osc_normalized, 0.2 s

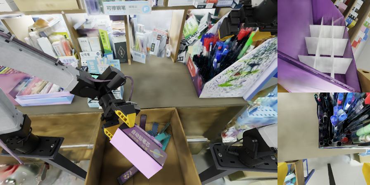R 277 -349 328, 51 0 -86, -1 -100 0, 94. L 14 21 150, -80 -57 -18, 18 -51 84, 74. Camera -157 -43 499, 69 6 -72, 6 -100 -2

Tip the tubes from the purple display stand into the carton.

[0.000, 0.000, 0.000, 0.000, 0.000, 0.000, -1.00, 0.036, 0.012, -0.135, -0.371, -0.398, -0.017, -0.43]
